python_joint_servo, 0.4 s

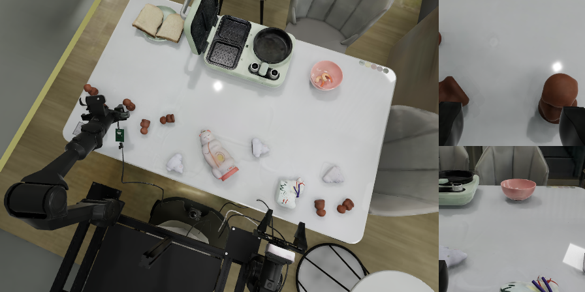R joints 0 -1 3 -1 7 0, 183 -290 183, 99 -1 -11, 0 -100 4, 84. L joints 16 88 -37 -82 -7 76, 347 423 95, 62 35 -71, 43 -90 -6, 55. Camera 177 -74 944, 20 7 -98, 34 -94 0
right.servo_j([-0.001, -0.022, 0.052, -0.014, 0.128, 0.008])
right.gripper.move(0.084)
left.servo_j([0.280, 1.544, -0.654, -1.423, -0.131, 1.321])
left.gripper.move(0.055)

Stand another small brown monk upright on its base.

left.servo_j([0.812, 1.803, -0.983, -1.003, 0.692, 1.709])
left.gripper.move(0.062)
